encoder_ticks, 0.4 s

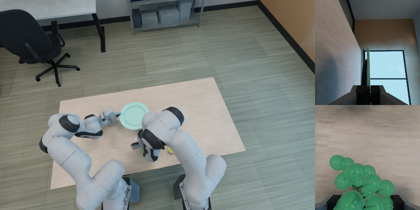R joints 45 44 -2 -138 -22 184 99, 299 65 45, 2 1 -100, 20 -98 -1, 55. L joints 49 65 -26 -106 -69 110 117, 552 267 124, 37 -93 -2, 0 -2 100, 6. Camera -92 -20 1358, 50 -2 -87, -5 -100 -1
2557,2554,2021,479,1792,4139,3169,55,2608,2783,1750,842,1264,3294,3377,6

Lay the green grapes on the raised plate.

2398,2300,2174,399,1838,3936,3050,51,2608,2783,1750,842,1264,3294,3377,0
